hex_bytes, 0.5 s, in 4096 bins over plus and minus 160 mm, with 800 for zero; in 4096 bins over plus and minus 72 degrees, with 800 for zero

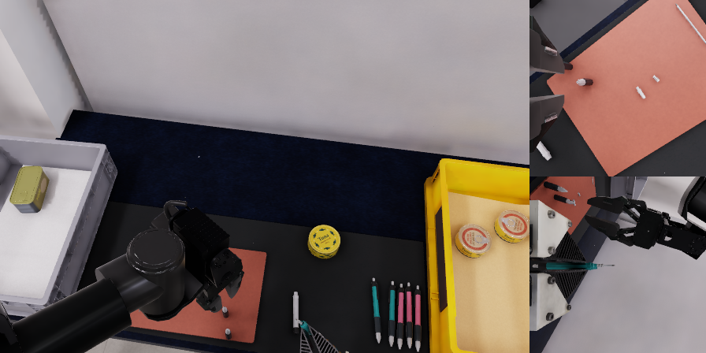R 78 832 222, -35 3 94, 88 -35 34, 10. L -78 896 305, 5 100 -4, 69 -1 72, 25. Camera 1001, 0 83 55, 100 0 0

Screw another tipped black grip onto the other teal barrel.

7F67FD800800800800FFF8197EF92A81084B84CAF1
